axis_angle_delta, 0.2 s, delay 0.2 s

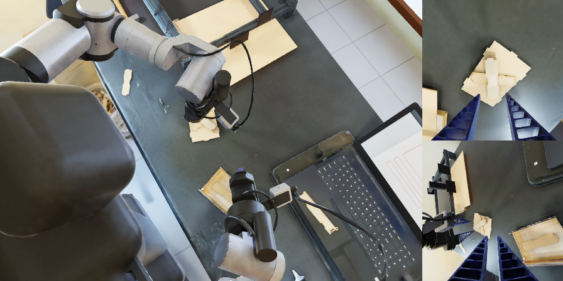R 332 -110 151, 50 55 -67, -18 -68 -71, 17. L 361 111 60, 1 -1 -100, -97 -24 -1, 41. Camera 159 -212 1043, 17 24 -96, 81 -59 0

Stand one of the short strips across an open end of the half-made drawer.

right position: 0.0 0.0 0.0; gripper: 1.6
left position: 0.1 0.1 -3.6; rotation: 0.58 0.52 0.62 0.7; gripper: 4.0
